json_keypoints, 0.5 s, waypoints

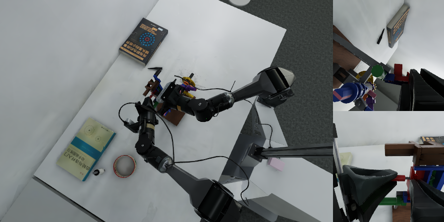R 479 38 202, 85 -5 -53, -7 -100 -1, 4. L 501 81 197, 49 -78 -40, 56 -7 83, 9. Camera 321 237 876, 13 -22 -97, -87 -49 0
{"right": {"points": [377.4, 44.6, 266.2, 479.7, 49.7, 202.5, 478.1, 26.2, 202.4]}, "left": {"points": [442.0, 174.5, 245.2, 508.9, 80.4, 209.5, 492.6, 82.5, 185.4]}}

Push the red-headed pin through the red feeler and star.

{"right": {"points": [377.4, 44.6, 266.1, 480.1, 57.2, 202.3, 477.5, 18.8, 202.1]}, "left": {"points": [442.0, 174.5, 245.2, 506.3, 80.7, 205.7, 495.1, 82.1, 189.1]}}
